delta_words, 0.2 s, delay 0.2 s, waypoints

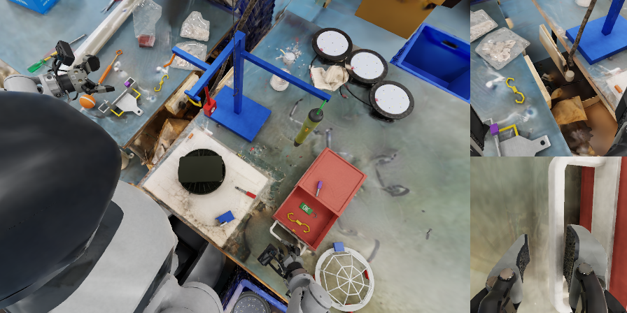R 183 955 -48, -14 79 60, 58 -42 69, 32. L -440 683 522, 82 27 51, 53 -2 -85, 121. Camera 992, 0 95 31, 100 0 0

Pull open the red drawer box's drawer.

R left 4 near 6 tipaway 0 close 1
